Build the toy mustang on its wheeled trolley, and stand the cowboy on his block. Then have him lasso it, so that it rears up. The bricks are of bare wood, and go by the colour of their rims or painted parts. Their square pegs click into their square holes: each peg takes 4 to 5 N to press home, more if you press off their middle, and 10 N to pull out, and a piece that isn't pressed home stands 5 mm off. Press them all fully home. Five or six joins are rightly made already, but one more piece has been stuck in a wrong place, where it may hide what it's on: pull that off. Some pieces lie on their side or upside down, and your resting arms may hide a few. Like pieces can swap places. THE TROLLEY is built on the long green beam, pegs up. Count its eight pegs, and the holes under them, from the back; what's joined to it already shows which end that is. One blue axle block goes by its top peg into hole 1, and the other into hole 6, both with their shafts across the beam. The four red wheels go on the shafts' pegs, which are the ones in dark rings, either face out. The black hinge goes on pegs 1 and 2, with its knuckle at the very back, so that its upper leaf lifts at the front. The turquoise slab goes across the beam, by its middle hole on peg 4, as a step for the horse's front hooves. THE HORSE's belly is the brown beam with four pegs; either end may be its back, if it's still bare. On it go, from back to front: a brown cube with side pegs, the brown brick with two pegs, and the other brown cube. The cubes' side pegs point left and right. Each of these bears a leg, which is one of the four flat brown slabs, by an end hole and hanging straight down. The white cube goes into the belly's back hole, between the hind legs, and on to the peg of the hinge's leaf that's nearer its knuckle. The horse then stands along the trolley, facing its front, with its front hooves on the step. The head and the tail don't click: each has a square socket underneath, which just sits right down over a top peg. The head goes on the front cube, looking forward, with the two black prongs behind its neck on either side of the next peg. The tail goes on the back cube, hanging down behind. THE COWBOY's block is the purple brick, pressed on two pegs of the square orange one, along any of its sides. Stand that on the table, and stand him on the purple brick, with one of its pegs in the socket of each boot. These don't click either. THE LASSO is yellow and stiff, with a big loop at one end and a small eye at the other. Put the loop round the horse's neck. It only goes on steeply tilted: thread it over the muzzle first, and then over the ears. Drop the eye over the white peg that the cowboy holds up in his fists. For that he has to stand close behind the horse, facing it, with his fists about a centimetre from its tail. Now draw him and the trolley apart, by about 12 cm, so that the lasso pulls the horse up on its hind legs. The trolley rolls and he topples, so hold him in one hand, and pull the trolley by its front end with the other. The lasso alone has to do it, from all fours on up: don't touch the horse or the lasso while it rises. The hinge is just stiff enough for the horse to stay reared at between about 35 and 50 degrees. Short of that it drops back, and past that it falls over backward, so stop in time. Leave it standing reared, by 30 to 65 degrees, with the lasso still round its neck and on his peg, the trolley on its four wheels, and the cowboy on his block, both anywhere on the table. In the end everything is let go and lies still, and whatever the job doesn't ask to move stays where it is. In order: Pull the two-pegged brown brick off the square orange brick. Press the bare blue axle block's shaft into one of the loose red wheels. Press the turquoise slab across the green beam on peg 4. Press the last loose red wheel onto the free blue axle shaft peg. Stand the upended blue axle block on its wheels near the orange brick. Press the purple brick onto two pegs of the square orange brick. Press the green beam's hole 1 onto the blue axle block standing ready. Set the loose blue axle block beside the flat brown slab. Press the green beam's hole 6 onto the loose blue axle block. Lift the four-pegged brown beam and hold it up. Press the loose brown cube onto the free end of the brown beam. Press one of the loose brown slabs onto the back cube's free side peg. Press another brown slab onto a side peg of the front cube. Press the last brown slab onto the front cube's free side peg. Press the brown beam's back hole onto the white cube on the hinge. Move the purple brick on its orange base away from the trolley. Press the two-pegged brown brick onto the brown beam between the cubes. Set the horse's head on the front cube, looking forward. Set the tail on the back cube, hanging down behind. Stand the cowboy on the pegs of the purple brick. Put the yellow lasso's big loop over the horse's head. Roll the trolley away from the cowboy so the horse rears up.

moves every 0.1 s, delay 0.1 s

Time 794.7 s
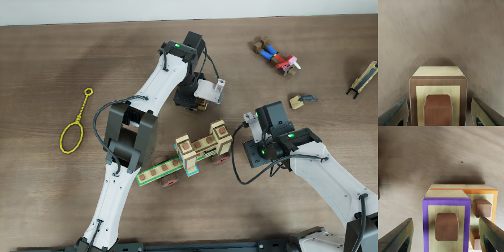C570 R546714312491597523594501535054 L504725353525596493472500404053

L500495500
L500495500
L500495500
L500495500
L500495500
L500495500
L500495500
L500495500
L500495500
L500495500
L500495500
L500495500
L500495501
L500495501
L500496502
R500500500501500500460 L500496502501500499460
R500500500501499500460 L500496501501500499460
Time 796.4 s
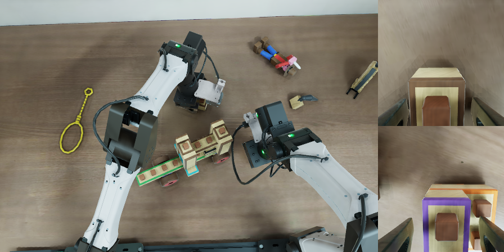C570 R546714312491597523594501535032 L505725353526596492473500404032

R500500499500499500468 L500496501501500500468
R501500499500500500470 L500496502501500500470
R501500499500500500470 L500496503501500500470
R500500499500500500470 L500496503502500500470
L501496504
L500496503
L500496502
L500496503
L500496503
L500496503
L500496503
L500496503
L500496503
L500496503
L500496503
L500496503
L500496503
L500496503
L500497503
L500497503
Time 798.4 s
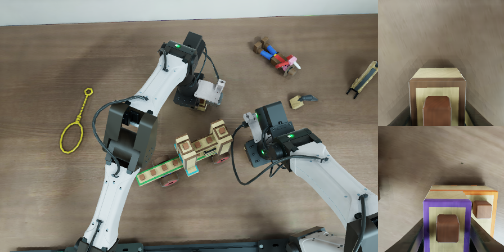C570 R546714312491597523594501535031 L504725352526596492473499404031

L500498502
L500499502
L500499502
L500499502
hold
L500499502
L500499502
L500499502
L500499502
R501487506501499500490 L500484503502500499490
R502475513503499501490 L501468504504500498490
R501462522505498501490 L502453507507500497490
R499452533509498502490 L503444510509500496490
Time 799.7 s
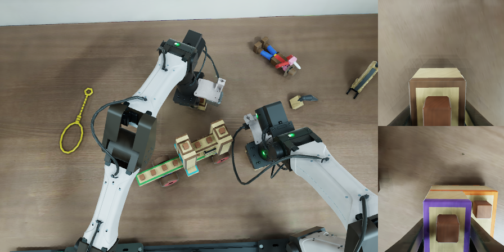C570 R547712310492598519594501535031 L504721352526596493473500404031

R502462544509497502490 L502444506509500496490
R507479546505496501490 L499450502509500496490
R511496544500494500490 L497455498508500496490
R507499532499494500490 L497472496504500497490
R503505529502494501490 L495476494503500498490
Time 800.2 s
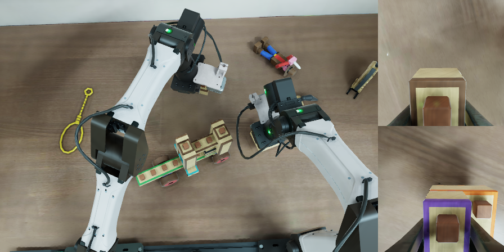C570 R550707322493598521594499535031 L505698354532595506473515405031

R501511530504494502490 L494478491502500498490
R503518533504495502490 L494474490502500498490
R503511524503496502490 L494466491504500497490
R501501516503496502490 L494462492505500496490
R499496513503497502490 L494465493504501496490
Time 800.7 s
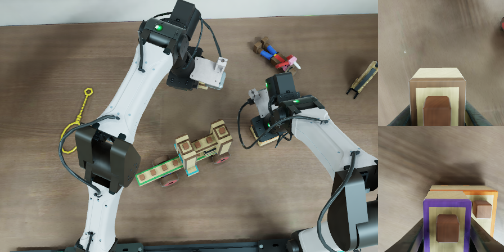C570 R551713328492598520592500538031 L504684351535593513474523406031

R499496512502497502490 L495464493504500496490
R499496512502498502490 L497461496505500495490
R499496513503498502490 L497461497506500495490
R499496513503498501490 L499464487503495495490
R499496512502498501490 L501469477499489496490
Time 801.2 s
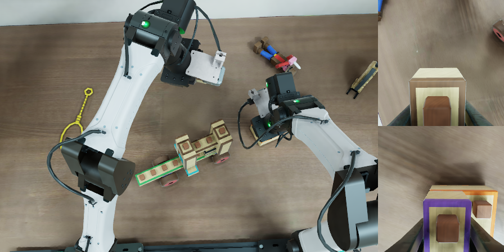C570 R551713328491598520592500539031 L502669347538591519475530408031

R499496512502498501490 L502482469494483498490
R499496513503498502490 L505497463489479500490
R499496513503498502490 L505509464486476502490
R499496512502498501490 L503513468485474503490
R499496512502498501490 L502512469485473503490
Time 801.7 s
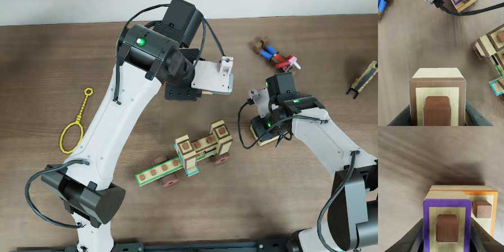C570 R551713328491598520592500539031 L505660332537591520494524403031

R499496513503498502490 L501511468485472503490
R499496513503498502490 L501509466486472503490
R499496512502498501490 L501509466486472503490
R499496512502498501490 L501516467487473504490
R499496513503498502490 L501522471487474504490
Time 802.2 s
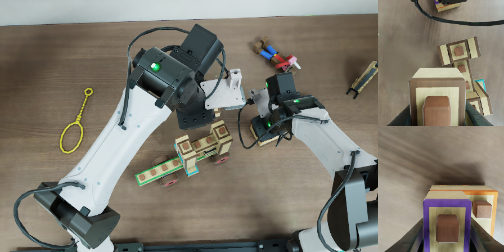C570 R551713328491598520592500539031 L507661315530594514525507403031

R499496513503498502490 L500521482490480504490
R499496512502498501490 L499524495494486503490
R499496512502498501490 L498526502497491503490
R499496513503498502490 L496527502498495503490
R499496513503498502490 L497524502498497503490
